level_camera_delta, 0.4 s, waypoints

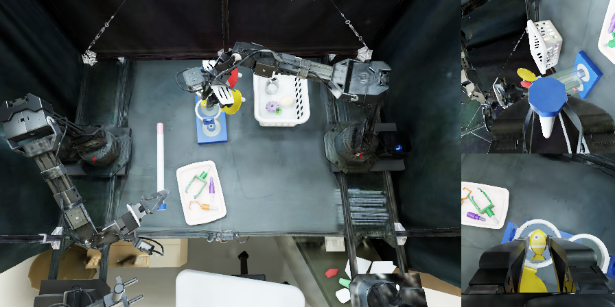R -80 782 407, -47 86 -18, -39 -2 92, 22. L -187 782 120, 78 30 54, -36 93 1, 14. Camera 1021, 0 96 29, 100 0 0

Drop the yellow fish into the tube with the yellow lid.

R499518503499500500478 L500500501501500500486
